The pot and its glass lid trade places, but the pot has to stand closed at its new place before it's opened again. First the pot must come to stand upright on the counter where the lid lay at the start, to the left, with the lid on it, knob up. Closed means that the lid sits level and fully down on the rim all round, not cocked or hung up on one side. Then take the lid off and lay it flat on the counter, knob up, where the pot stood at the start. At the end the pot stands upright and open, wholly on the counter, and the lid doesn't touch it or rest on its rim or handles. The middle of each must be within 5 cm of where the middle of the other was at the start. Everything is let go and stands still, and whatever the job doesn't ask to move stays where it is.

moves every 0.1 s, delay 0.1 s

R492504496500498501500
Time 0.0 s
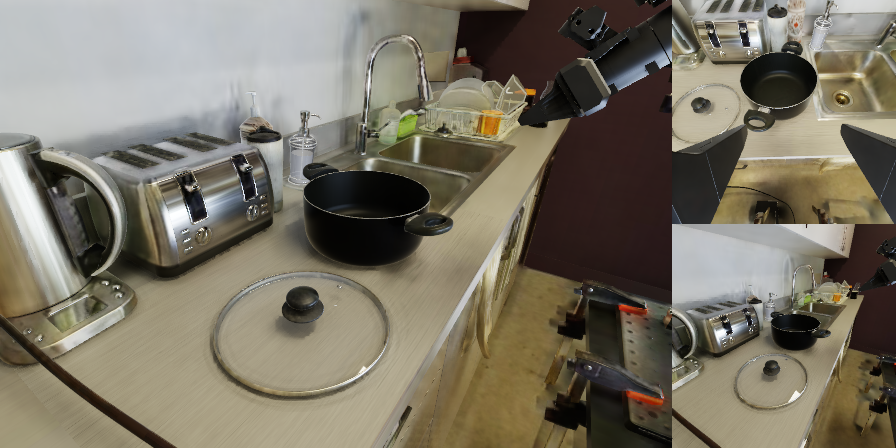C527 R568527387437564544558500582088

R485509492500496501500
R471517484501493502500
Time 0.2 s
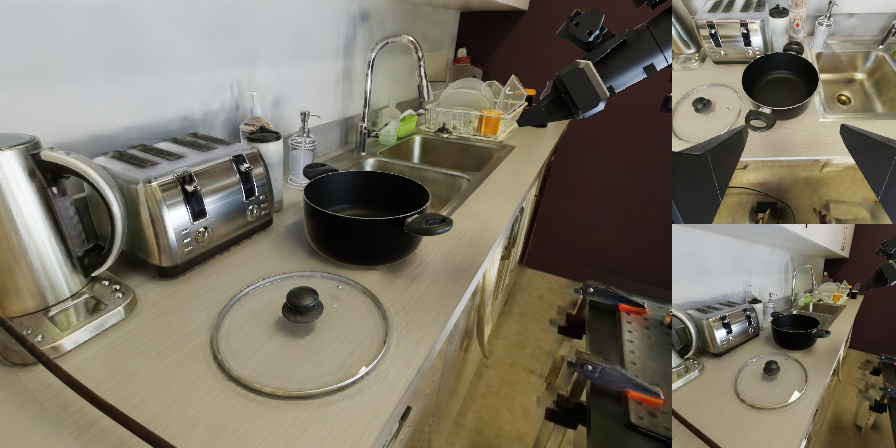C527 R566528386436564543557501583086

R461522479501491503500
R454526476501489504500
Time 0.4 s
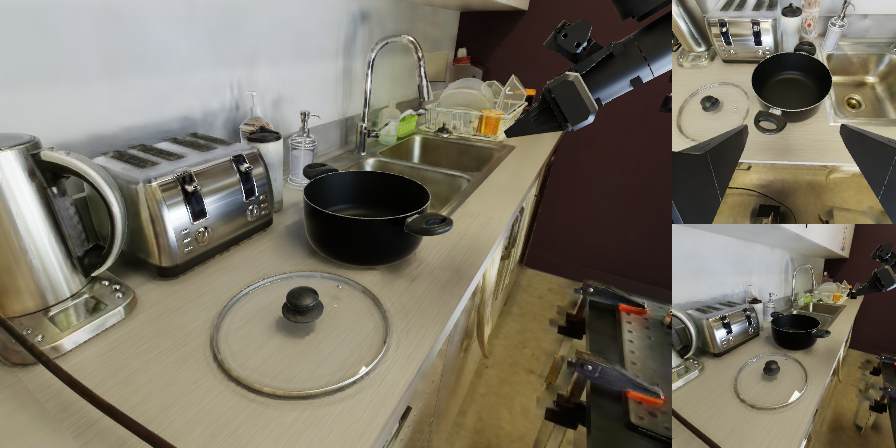C527 R560531383433563539552501586086

R453527476502490504500
R452527475502489504500
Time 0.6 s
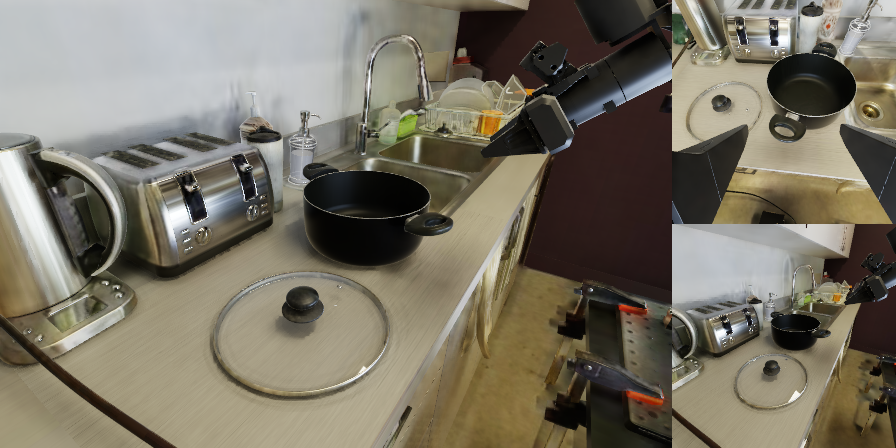C527 R550537378429561535545502589086

R453526475502489504500
R453527475501489504500
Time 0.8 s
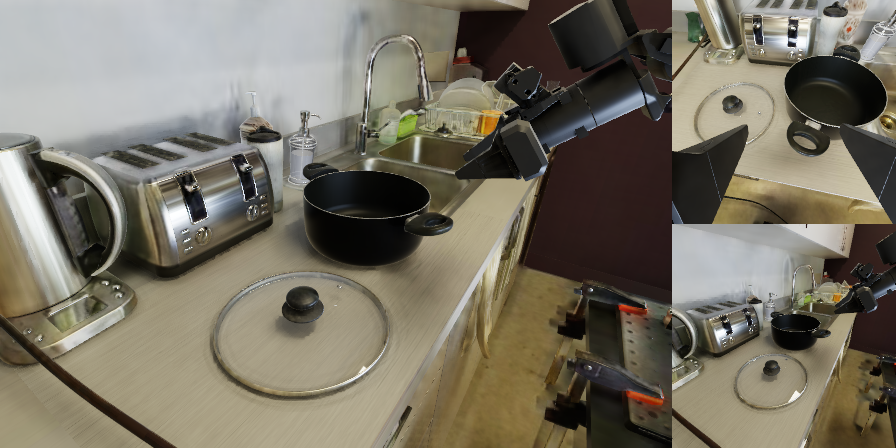C527 R543541375426559532540501592086

R452527474501489504500
R453527475501489504500
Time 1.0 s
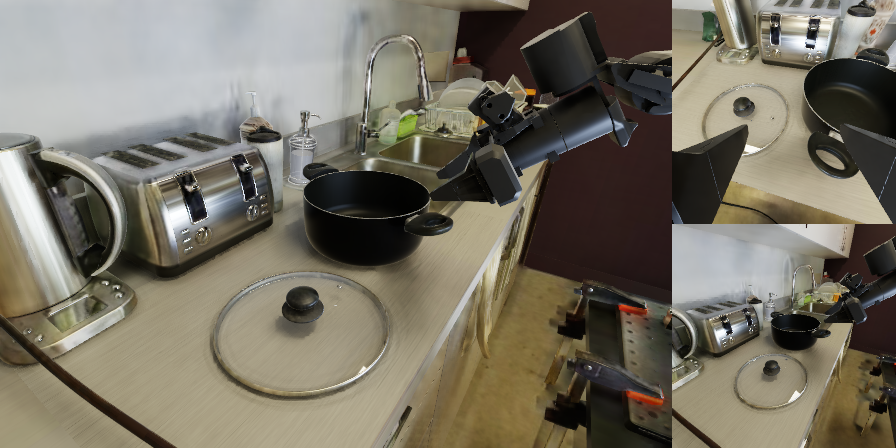C527 R531548369421556525531502595086

R453527475502489504500
R455528476502490503500
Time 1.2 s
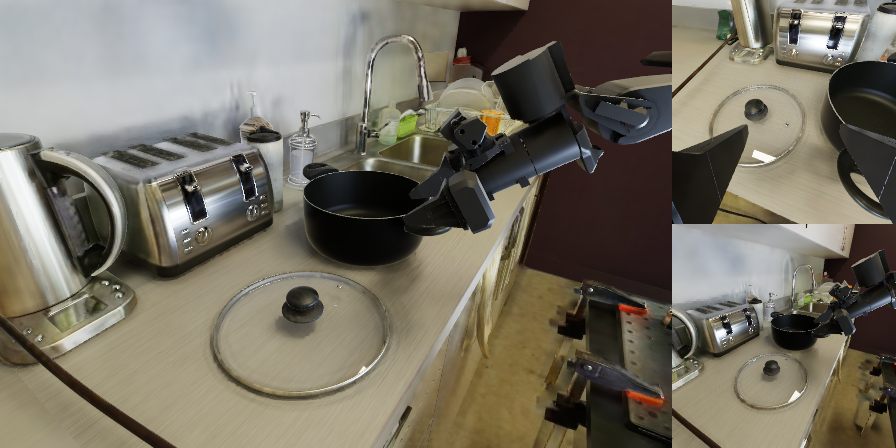C527 R521554364418554519524502597086

R456528476501491503500
R461531479501493502500
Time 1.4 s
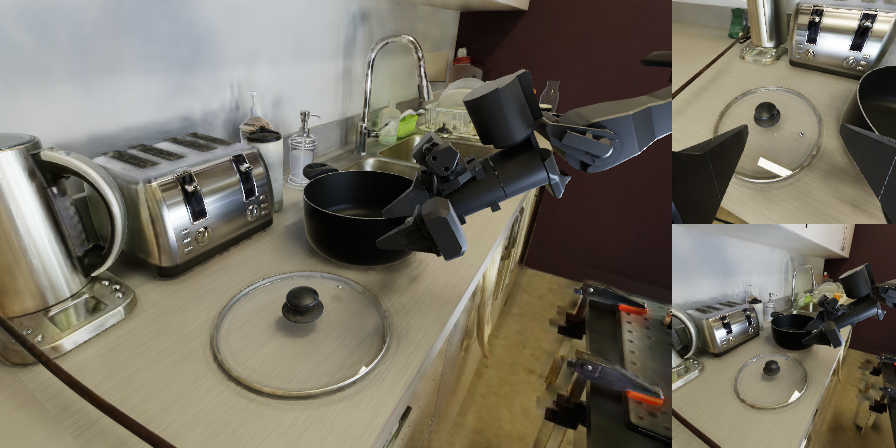C527 R512560359416552514517501598086

R464533482501495502500
R474527487
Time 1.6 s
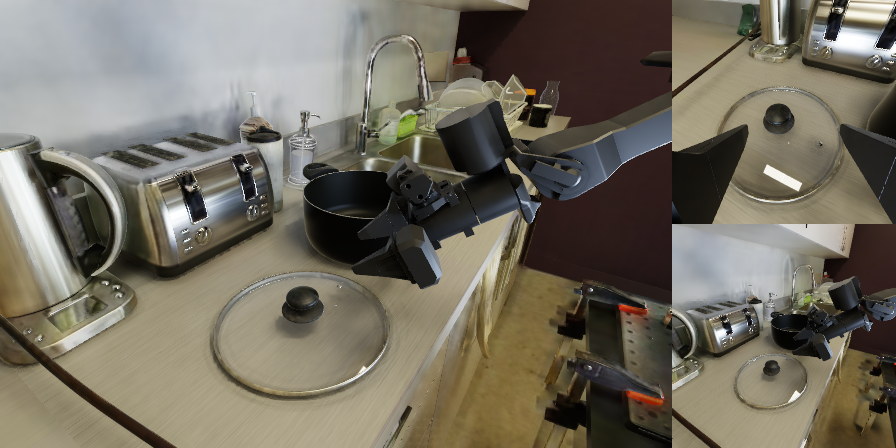C527 R505567355415551510513501599086

R482521491
R492510495
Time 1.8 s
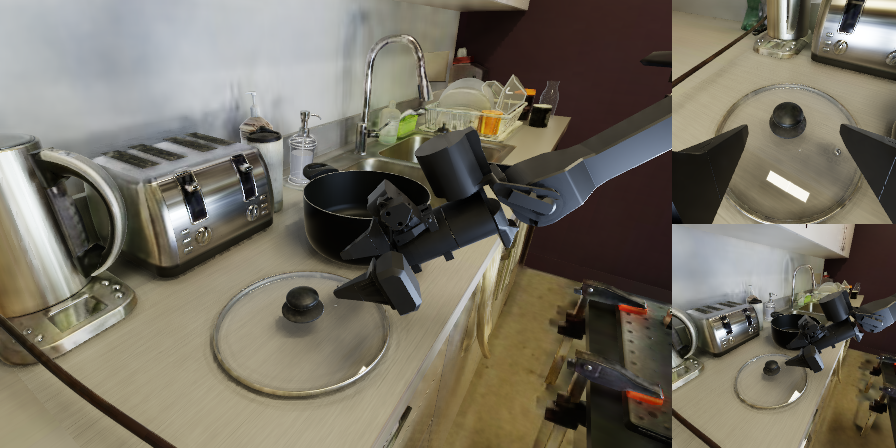C527 R500573352414551509511501599086

R497502499
hold
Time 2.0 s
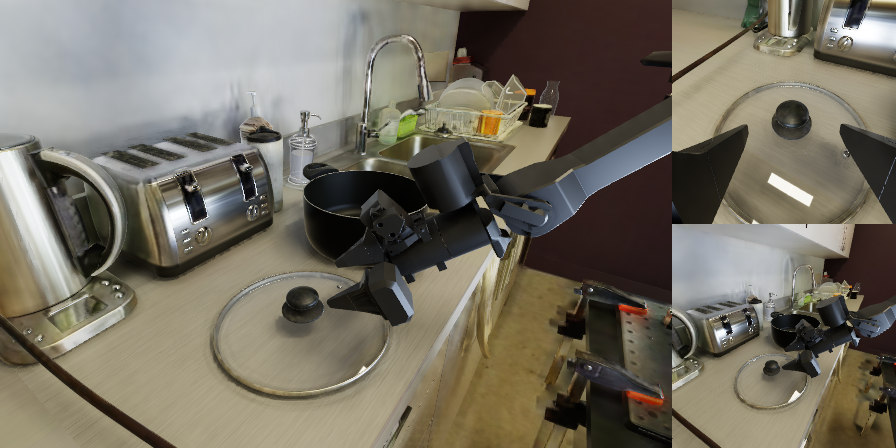C527 R498575352414551509511501599086

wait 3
R492504501
R484510501
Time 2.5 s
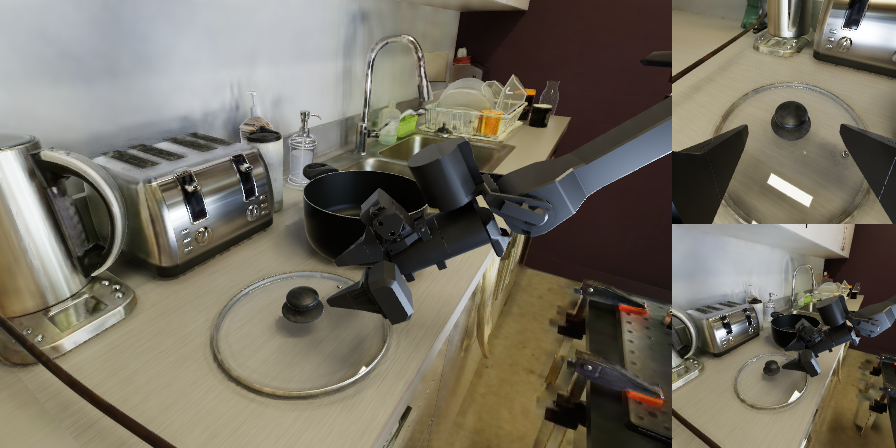C527 R498574352414551509511501599086

R478516502
R475518502
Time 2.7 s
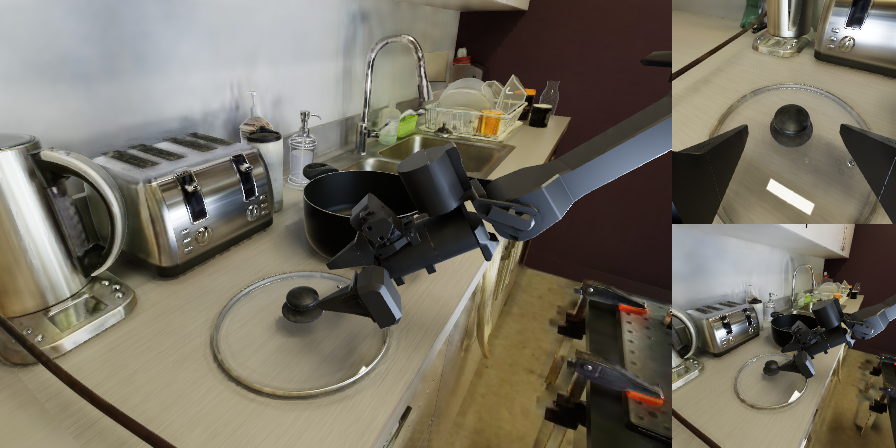C527 R494577352414550509511501599086

R477517502
R480515501
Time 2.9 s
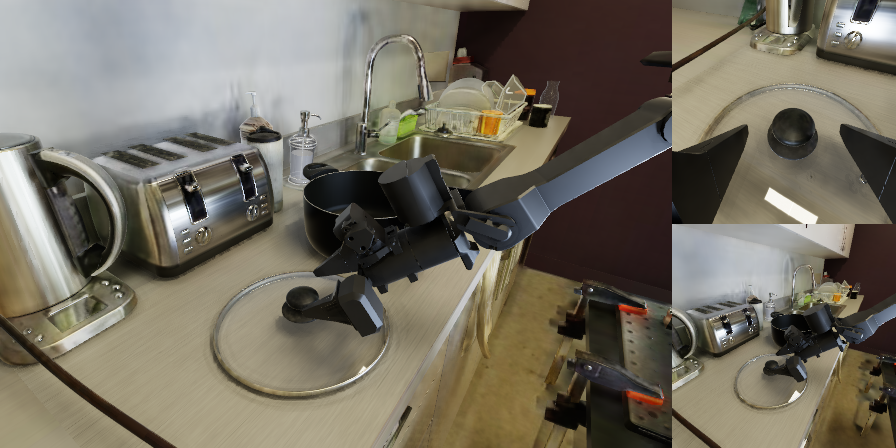C527 R491579353414551509511501599086

R489508500500500500460
R496503501500500500460
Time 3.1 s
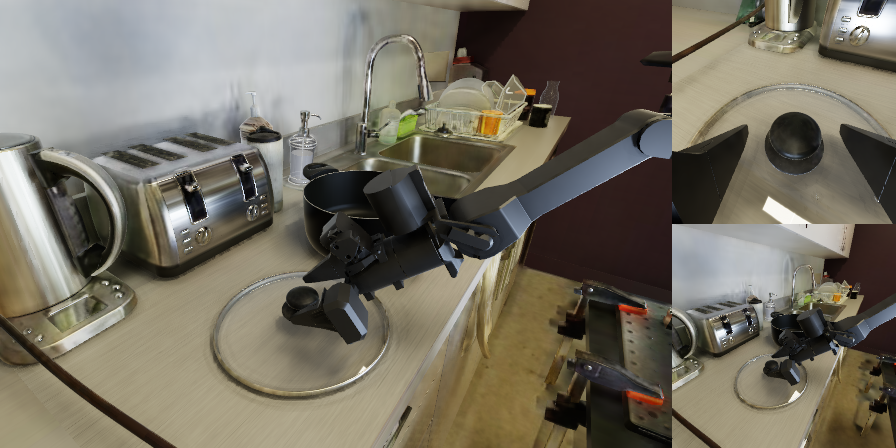C527 R487583353414551509511501599086

R500500500500500500460
R500501500500501500460
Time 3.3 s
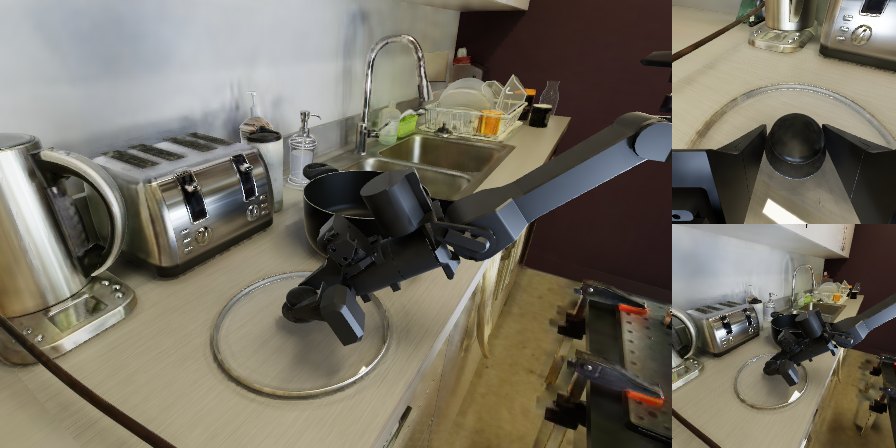C527 R486583353414551509511501599048

R500501500500501499460
R500501501500500499460
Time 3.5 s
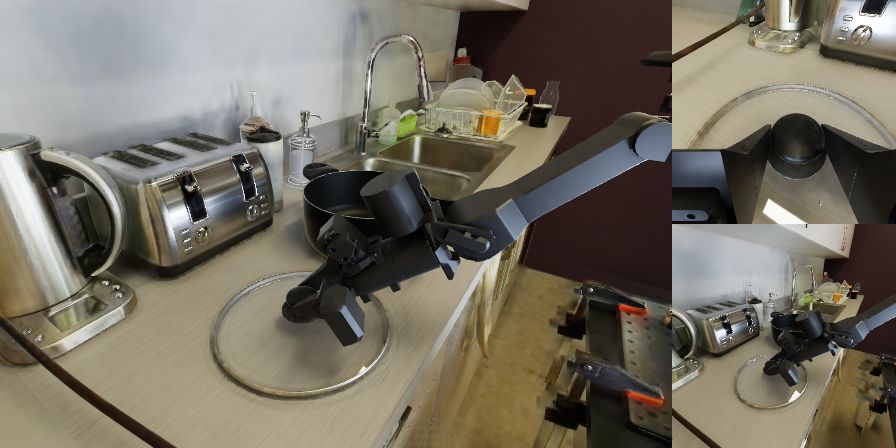C527 R486583353414551509511501599043

R500500501500500500460
hold
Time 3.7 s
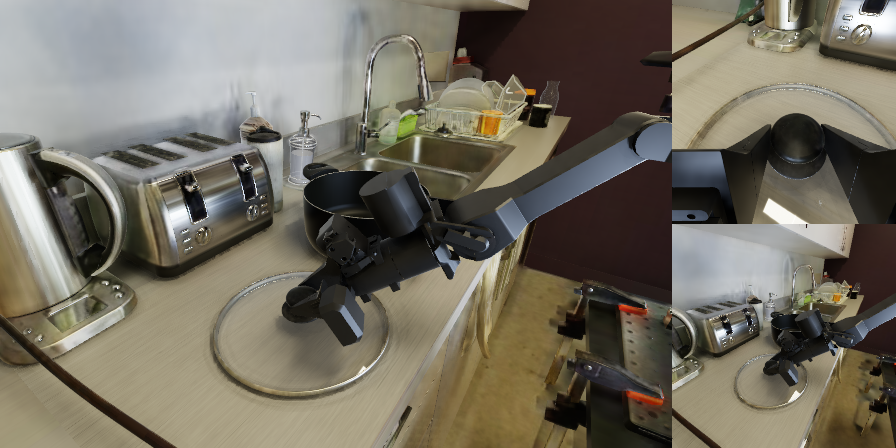C527 R486583353414551510511501599043

hold
hold
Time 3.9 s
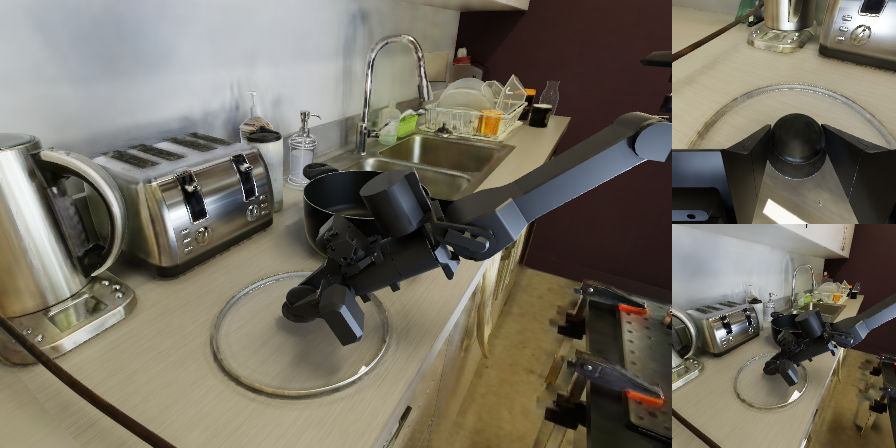C527 R485583353414551510511501599043

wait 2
R500489500
R500479500
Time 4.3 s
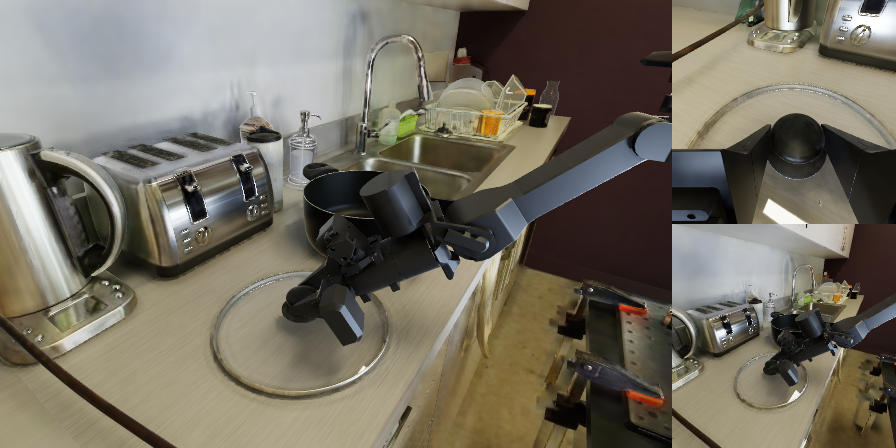C527 R486583353415551510511501599043

R500461500
R498444500
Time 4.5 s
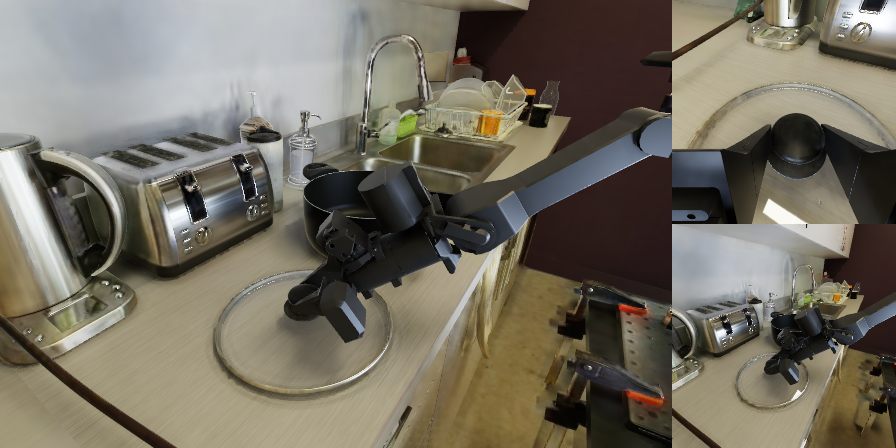C527 R486583353416553509511500599043

R498434500
R499435500
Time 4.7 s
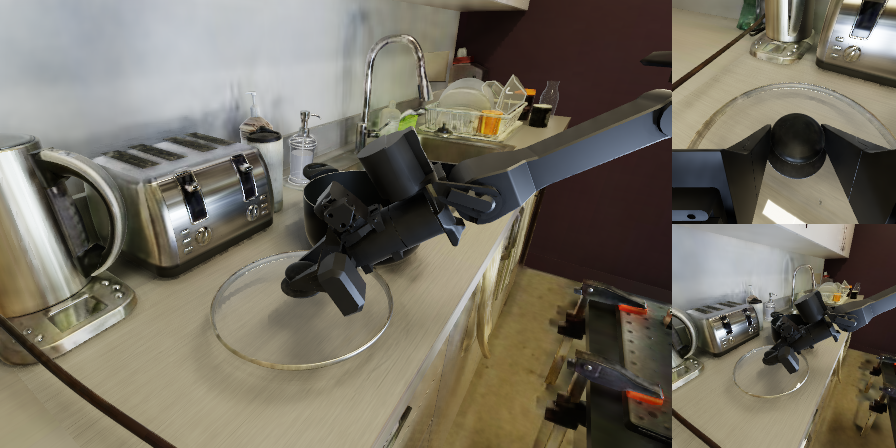C527 R486570353416553509511500599043

R504442512500502501490
R509446523500505501490
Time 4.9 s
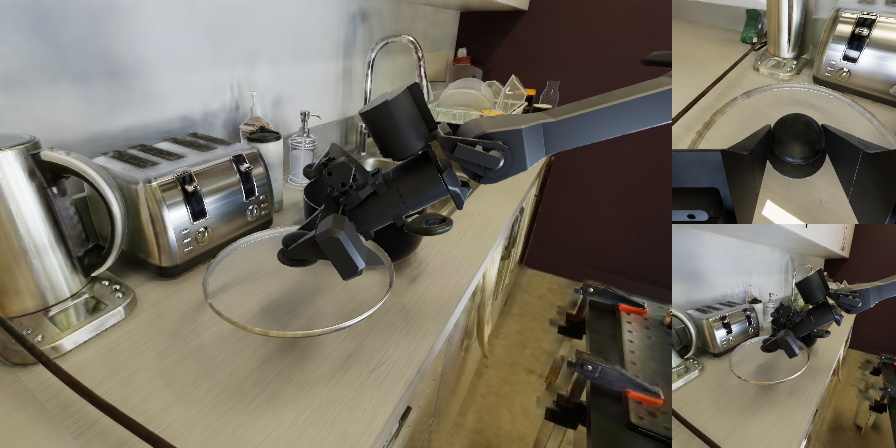C527 R485558354416553510512501599043

R515463540500510502490
R520481552500513502490
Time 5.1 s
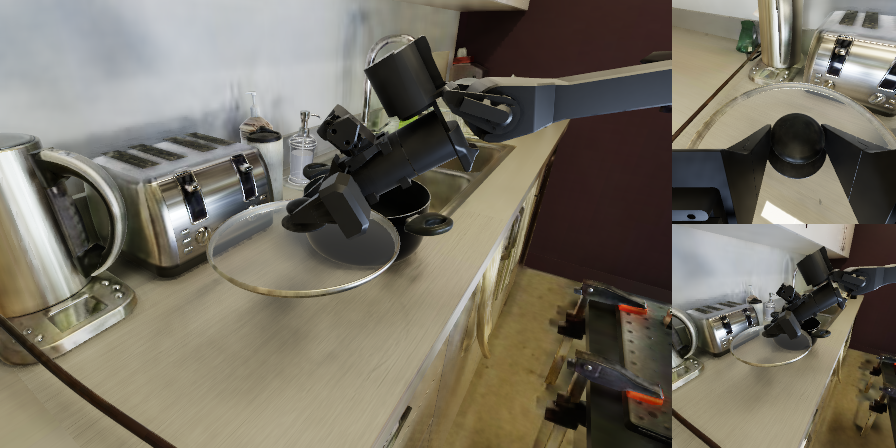C527 R488549359416553513516501599043

R522494557500514501490
R523497559501514501490
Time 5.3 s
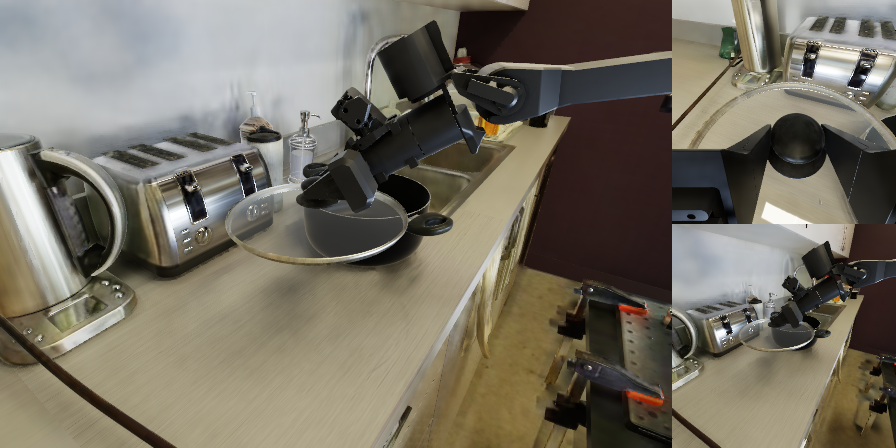C527 R492548370418553521525501597043

R522496558501514502490
R522496558500514501490
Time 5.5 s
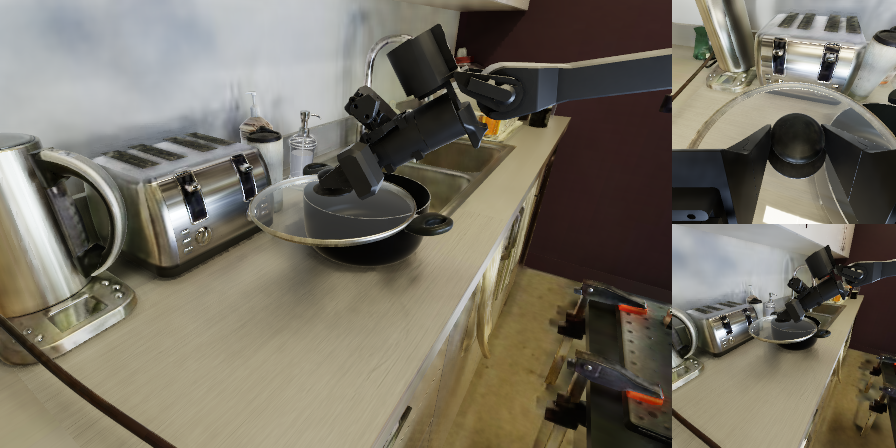C527 R497548382420553529535500594043

R522496557500513501490
R522496556501512502490
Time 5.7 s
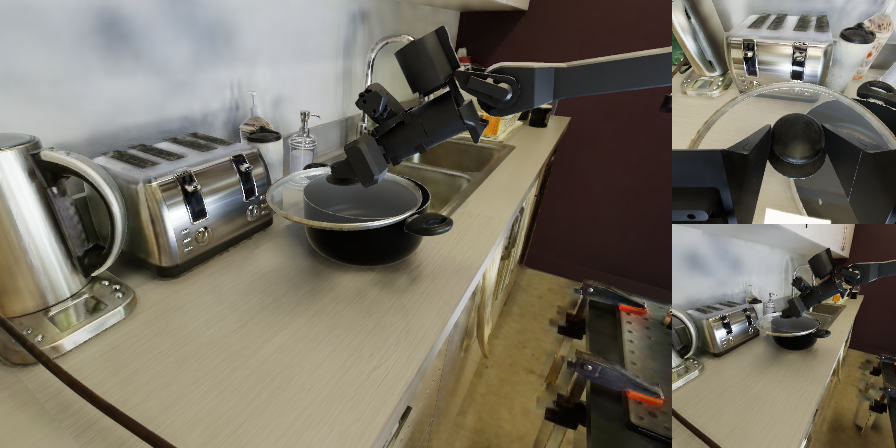C527 R502548394424553537544500590043

R520499550501508502490
R518501547501505501490
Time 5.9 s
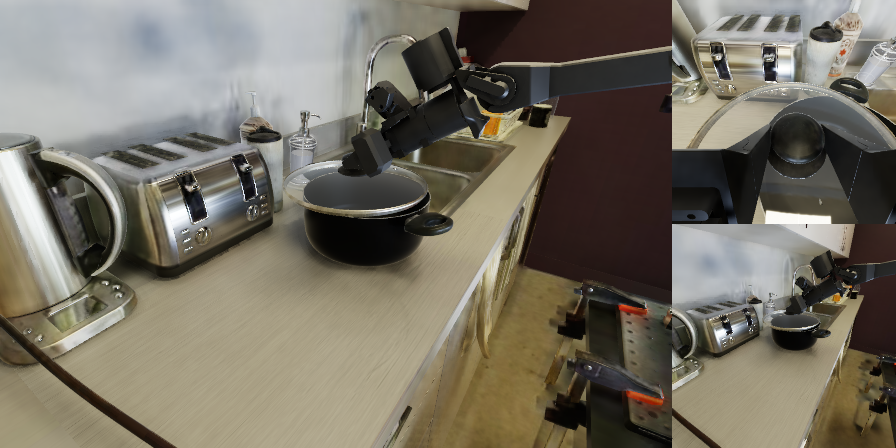C527 R506549405427553543551501586043

R514502536
R510501528
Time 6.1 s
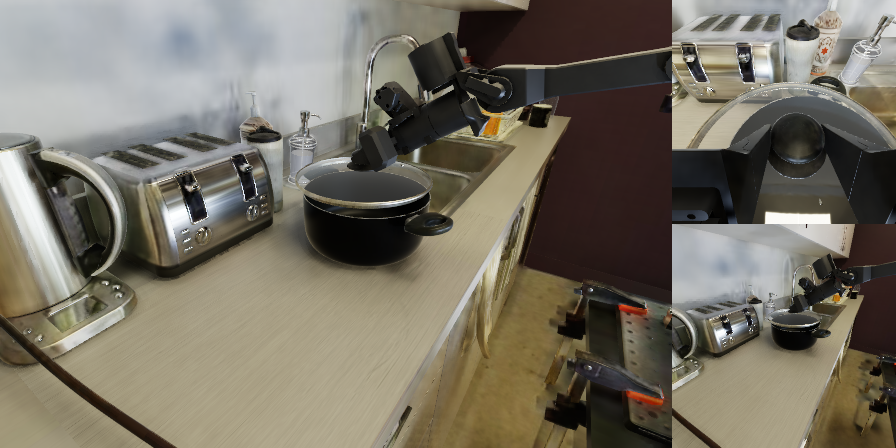C527 R510550414428553546554500584043

R504498513
R501495504
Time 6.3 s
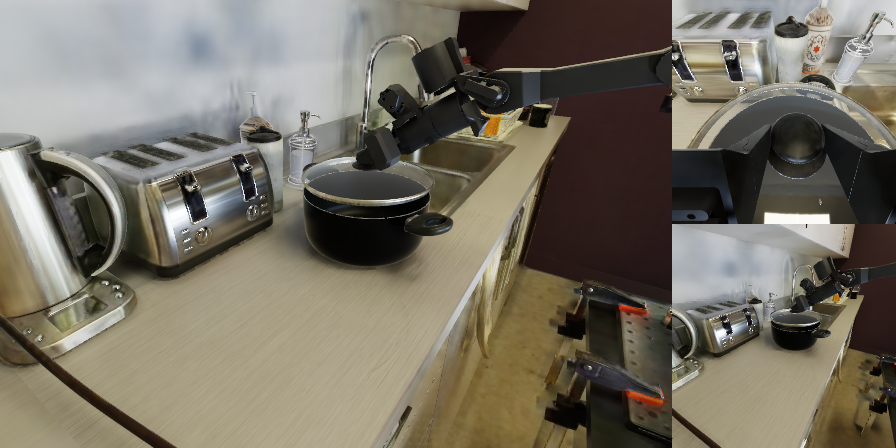C527 R512552419428553545554501584043

R499494499
R499493499
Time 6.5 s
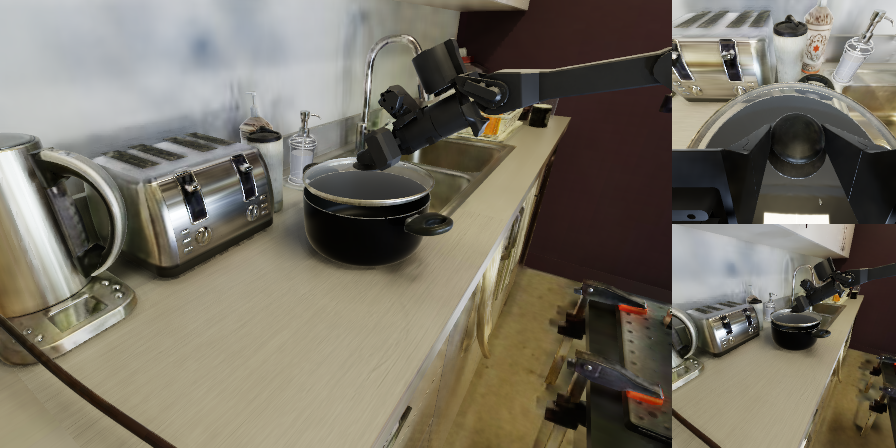C527 R512552419428553545553501585043

R500493501
R500493501
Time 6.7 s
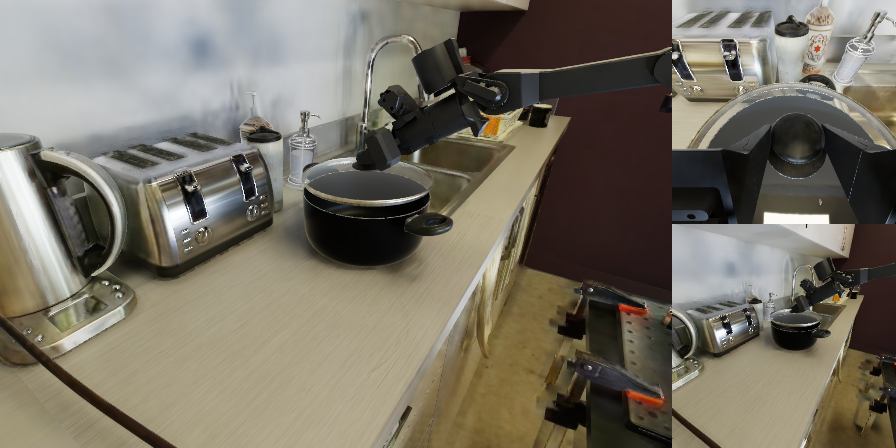C527 R512552419428553545553501585043

R500495500
R500498500
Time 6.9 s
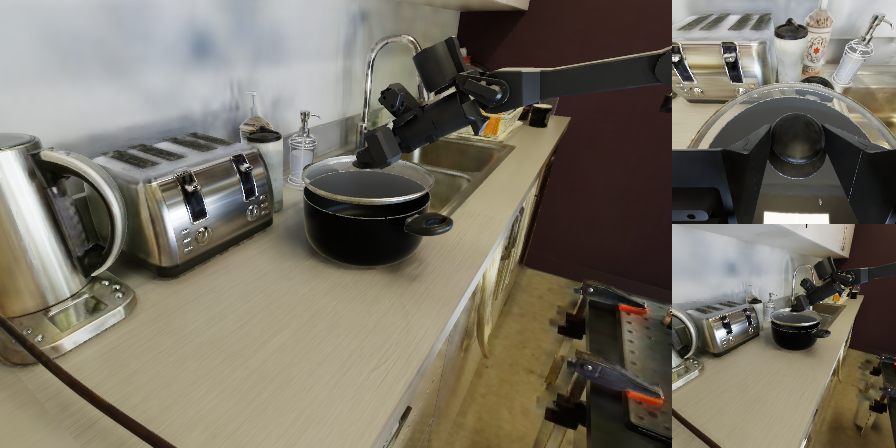C527 R512551419428552545553501585043

hold
hold
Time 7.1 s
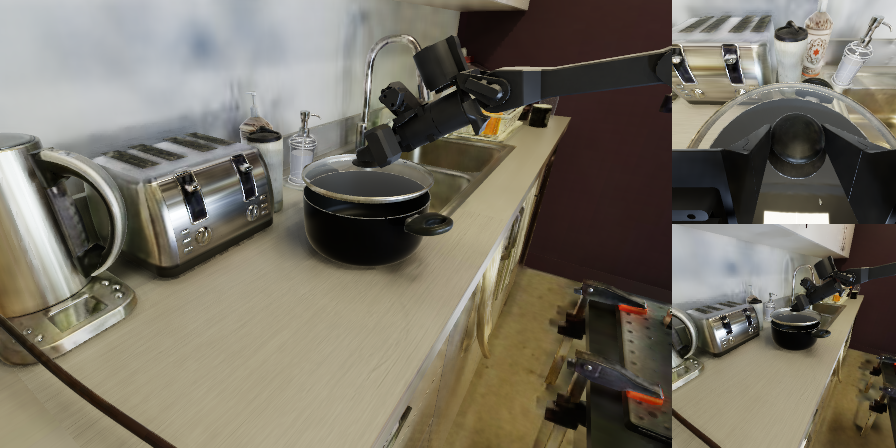C527 R512550419427552545553501585043

hold
R500504500499501498490
R499508500497500496490
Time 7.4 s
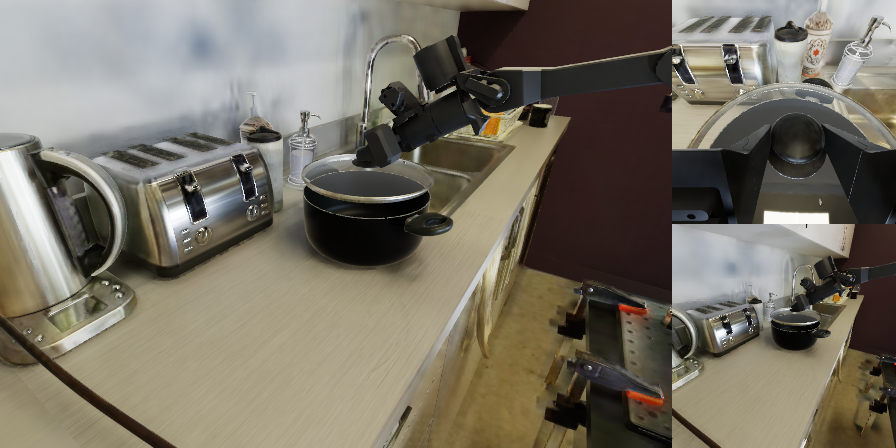C527 R512550419427552545553501585043

R499512500497500496490
R499514500498500497490
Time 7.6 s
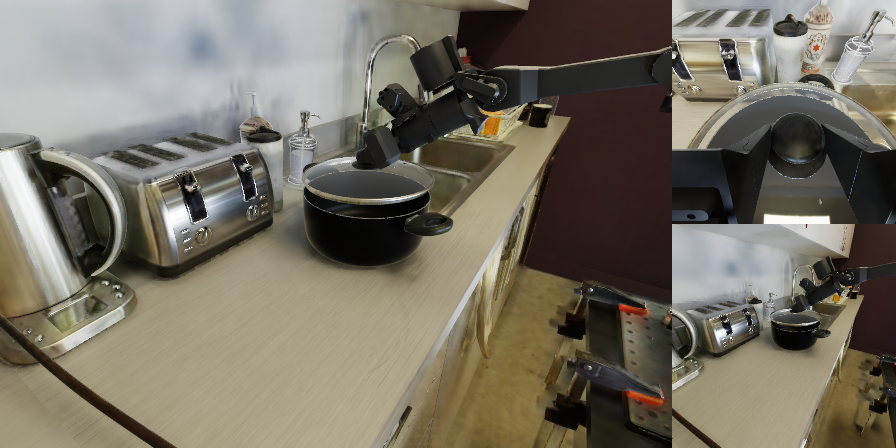C527 R512552419429555545554500584043

R499511500
R499508500
